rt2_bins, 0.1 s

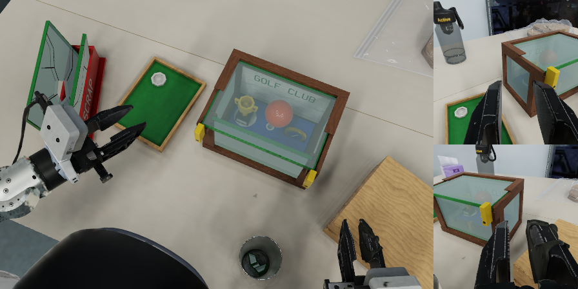R 261 -144 149, 86 50 -10, 50 -87 -2, 17. L 258 178 158, 90 -43 -8, -44 -90 0, 27. Camera 99 -34 681, 32 17 -93, 46 -89 0

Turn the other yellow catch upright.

0 128 128 128 127 128 128 199 128 128 127 129 129 127 170
